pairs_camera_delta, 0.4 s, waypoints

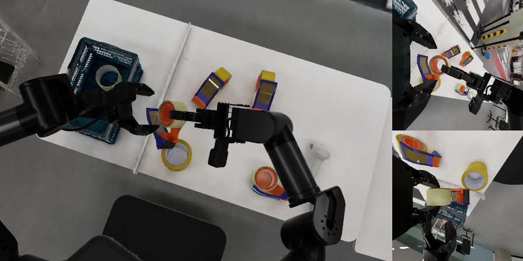R -54 -49 1120, -69 -13 71, -71 -3 -70, 54. L -117 -60 1081, 71 3 71, 17 96 -21, 95. Camera 1293, 1 -19 -98

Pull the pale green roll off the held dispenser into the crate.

R: position x=+0 y=-6 z=-5 rotation rx=+0.5 ry=-0.3 rz=+0.4 grip=-41 | L: position x=-1 y=+1 z=+1 rotation rx=-0.2 ry=+0.1 rz=+0.3 grip=+1
